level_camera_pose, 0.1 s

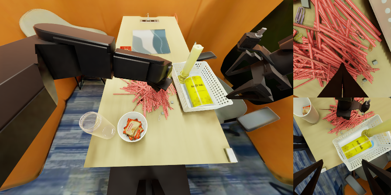R 265 223 185, -35 93 14, 40 1 92, 99. L 66 414 289, 4 100 4, 83 -1 -55, 0. Base. Camera 444, 1 86 51, 100 -1 0
R566556296465593514540501592099 L517604322504600504583499445000 B500500500

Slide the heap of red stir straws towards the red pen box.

R566556296465593514540501592100 L515603325503600504584499446000
